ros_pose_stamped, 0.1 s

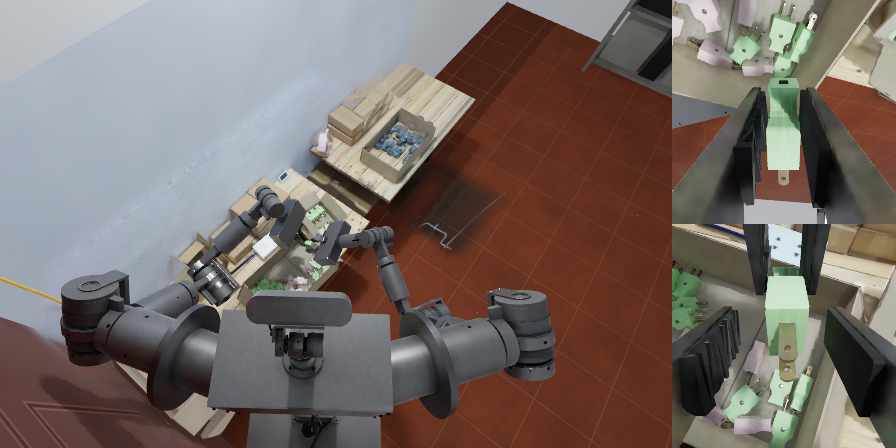R 449 34 192, 23 64 -73, 94 -34 0, 43. L 463 67 198, -14 -40 -90, 94 -33 0, 16. Camera -176 -45 1544, 47 -1 -88, 3 -100 2
right_pose: {position: {x: 0.4489, y: 0.0337, z: 0.1923}, orientation: {x: -0.761, y: -0.536, z: -0.301, w: 0.210}}
right_gripper: {position: 0.0432}
left_pose: {position: {x: 0.4625, y: 0.0672, z: 0.1984}, orientation: {x: 0.797, y: 0.563, z: -0.178, w: 0.127}}
left_gripper: {position: 0.0155}

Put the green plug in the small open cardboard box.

right_pose: {position: {x: 0.4490, y: 0.0337, z: 0.1923}, orientation: {x: -0.761, y: -0.535, z: -0.300, w: 0.211}}
right_gripper: {position: 0.0151}
left_pose: {position: {x: 0.4626, y: 0.0672, z: 0.1984}, orientation: {x: 0.797, y: 0.564, z: -0.177, w: 0.127}}
left_gripper: {position: 0.0131}
